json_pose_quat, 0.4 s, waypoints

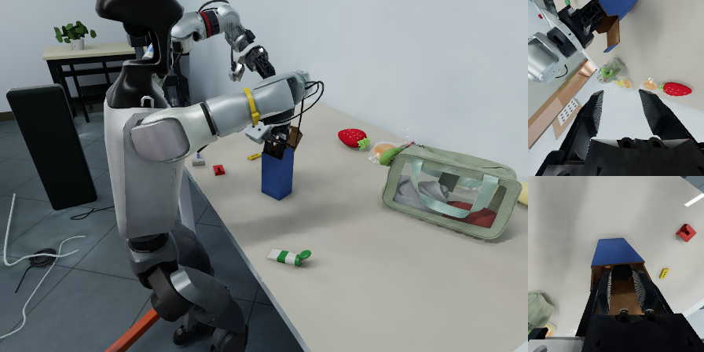R 290 7 125, -1 14 -99, -34 93 13, 29. L 355 138 276, 34 -68 -65, 42 73 -54, 50. Camera -60 -638 483, 38 77 -50, 90 -45 0
{"right": {"position": [0.290, 0.007, 0.125], "rotation": [0.006, -0.175, 0.982, 0.069], "gripper": 0.029}, "left": {"position": [0.355, 0.138, 0.276], "rotation": [0.242, 0.141, 0.897, -0.341], "gripper": 0.050}}

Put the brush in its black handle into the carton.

{"right": {"position": [0.290, 0.008, 0.114], "rotation": [0.004, -0.179, 0.981, 0.074], "gripper": 0.000}, "left": {"position": [0.356, 0.138, 0.276]}}
